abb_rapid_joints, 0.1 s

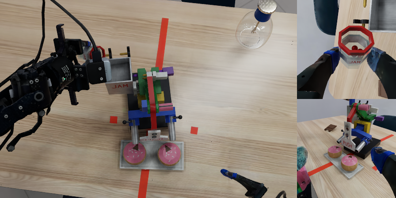R joints -21 60 -52 76 20 5 74, 128 -142 159, 59 81 3, 81 -59 -1, 90. L joints -41 -57 56 104 -11 -21 34, 377 144 217, 71 -27 -65, -70 -17 -69, 38. Camera 60 -25 895, 32 4 -95, 12 -99 0
T_ROB_R: MoveAbsJ [-21.1,59.6,-51.9,76.0,20.0,5.3,74.3], vmax, fine, tool0;
T_ROB_R: g_MoveTo 89.6;
T_ROB_L: MoveAbsJ [-40.9,-56.9,56.5,104.0,-11.1,-21.5,34.0], vmax, fine, tool0;
T_ROB_L: g_MoveTo 38.0;

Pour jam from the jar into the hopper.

T_ROB_R: g_MoveTo 90.8;
T_ROB_L: MoveAbsJ [-43.7,-54.7,57.0,104.2,-9.9,-25.3,36.5], vmax, fine, tool0;
T_ROB_L: g_MoveTo 24.2;
